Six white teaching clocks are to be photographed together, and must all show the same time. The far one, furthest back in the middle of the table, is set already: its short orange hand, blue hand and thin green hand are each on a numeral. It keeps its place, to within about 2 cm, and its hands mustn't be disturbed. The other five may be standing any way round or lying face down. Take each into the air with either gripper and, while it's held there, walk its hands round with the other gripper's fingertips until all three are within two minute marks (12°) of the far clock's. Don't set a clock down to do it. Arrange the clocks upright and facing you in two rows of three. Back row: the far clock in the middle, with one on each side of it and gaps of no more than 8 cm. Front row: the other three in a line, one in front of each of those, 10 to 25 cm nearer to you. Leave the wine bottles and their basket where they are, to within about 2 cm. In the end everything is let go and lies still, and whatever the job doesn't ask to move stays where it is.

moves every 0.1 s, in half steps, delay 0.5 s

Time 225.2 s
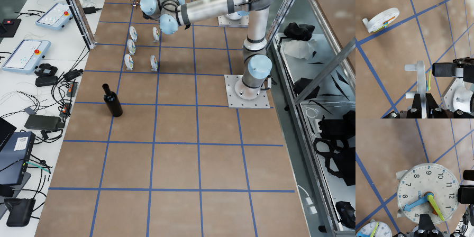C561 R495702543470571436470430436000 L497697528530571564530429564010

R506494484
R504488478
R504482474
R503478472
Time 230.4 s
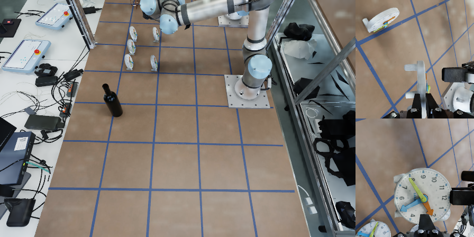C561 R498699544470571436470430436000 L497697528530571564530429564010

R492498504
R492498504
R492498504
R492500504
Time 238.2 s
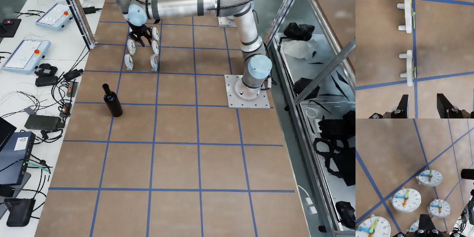C561 R495698546470571436469430436000 L466704482531595500595469500040

hold
hold
hold
R500500500500500500540
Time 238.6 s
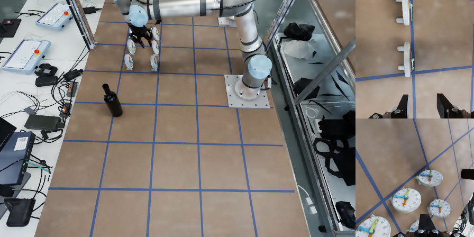C561 R495698546470571436469430436000 L467703480532595500595468500040

R500500500500500500540
R500500500500500500540
R500500500500500500540
R500500500500500500530
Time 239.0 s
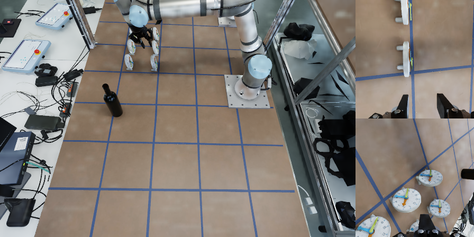C561 R495698546470571436469430436000 L467703480532595500595468500040

R500500500500500500514
hold
hold
R498500514
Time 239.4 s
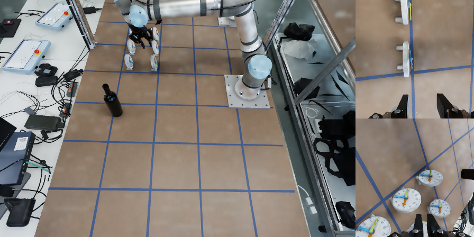C561 R495698546470571436469430436025 L467703480532595500595468500040

R495500554502500498500
R494500602
R497500644
R503500658
R507498638
R506498598
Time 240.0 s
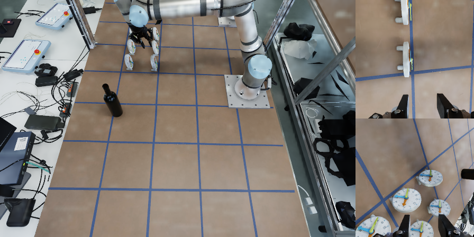C561 R495698548470571437469430436039 L467703480532595500595468500040

R505498560
R503500532
R502500516
R502500508
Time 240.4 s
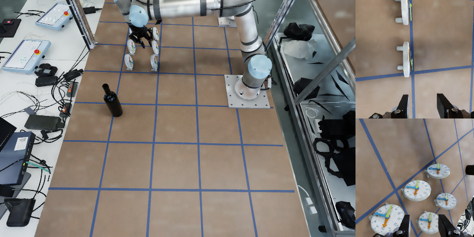C561 R495698563470572437469431435039 L467703480532595500595468500040

hold
hold
hold
hold
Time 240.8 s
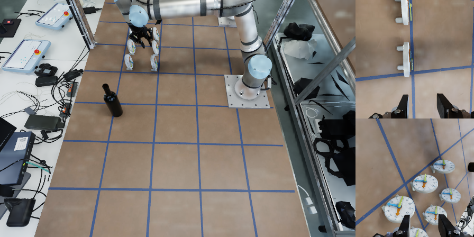C561 R495698570470572437469431435039 L467703480532595500595468500040

hold
hold
hold
hold
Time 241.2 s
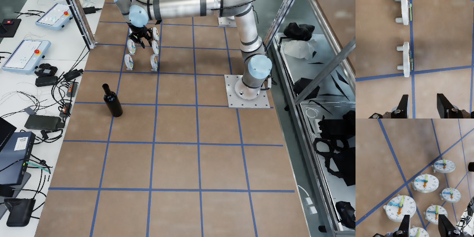C561 R496698571470572437469430435039 L467703480532595500595468500040

hold
hold
hold
hold
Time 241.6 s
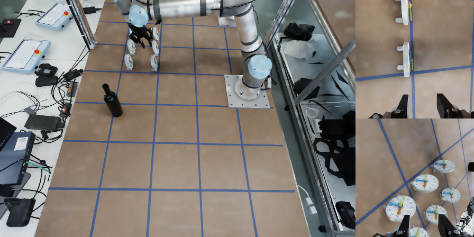C561 R496698571470572437469430435039 L467703480532595500595468500040

hold
hold
hold
hold
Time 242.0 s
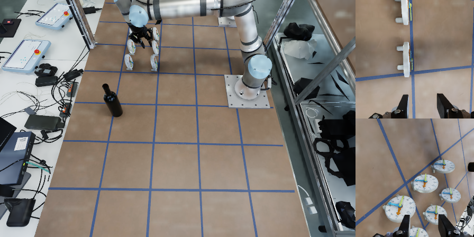C561 R496698570470572437469430435039 L467703480532595500595468500040

hold
hold
hold
hold
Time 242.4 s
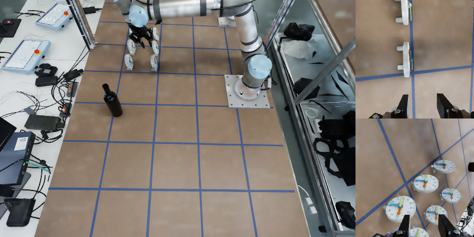C561 R496698570470572437469430435039 L467703480532595500595468500040

done
